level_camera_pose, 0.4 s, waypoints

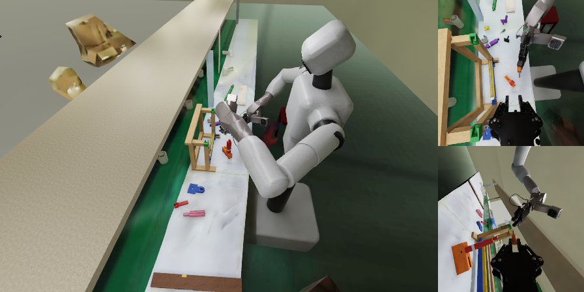R 102 722 865, -51 -25 -82, -9 -94 34, 13. L 53 681 766, 10 85 51, 98 0 -19, 26. Camera 906, 0 71 70, 100 0 0
R525680466449475418491406534013 L513670441510585551598500481026

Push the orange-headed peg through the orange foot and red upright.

R529686466431481430463427557000 L513671441510585551598500481028
